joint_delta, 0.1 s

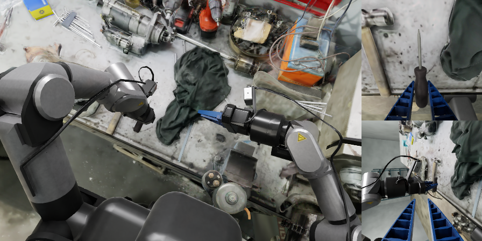R joints -60 -55 41 -97 57 -53 120, 387 44 228, -2 92 -38, 7 -38 -92, 22. L joints 42 162 24 -115 -46 -32 -123, 326 248 68, 0 0 -100, 1 -100 0, 24. Camera 141 10 996, 25 11 -96, 40 -92 0

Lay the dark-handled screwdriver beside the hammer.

R500500500500500500500499 L507505500502498509498476
